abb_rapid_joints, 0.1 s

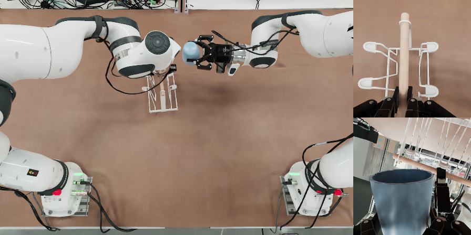R joints 5 27 26 -120 113 114 7, 482 -10 273, 5 100 3, -95 6 -31, 70. L joints -14 11 -37 -124 33 137 -79, 422 108 197, 31 4 -95, 10 -99 -1, 16. Camera -96 42 1041, 35 0 -94, 0 -100 0
T_ROB_R: MoveAbsJ [5.0,27.5,25.5,-120.5,113.2,113.5,7.4], vmax, fine, tool0;
T_ROB_R: g_MoveTo 70.4;
T_ROB_L: MoveAbsJ [-14.2,11.3,-36.5,-123.9,33.3,137.4,-78.7], vmax, fine, tool0;
T_ROB_L: g_MoveTo 15.7;

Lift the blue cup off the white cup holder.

T_ROB_R: MoveAbsJ [5.9,23.0,24.9,-123.4,115.5,115.8,-19.7], vmax, fine, tool0;
T_ROB_R: g_MoveTo 30.3;
T_ROB_L: MoveAbsJ [-7.9,-2.3,-33.2,-135.8,25.0,142.5,-73.1], vmax, fine, tool0;
T_ROB_L: g_MoveTo 0.1;
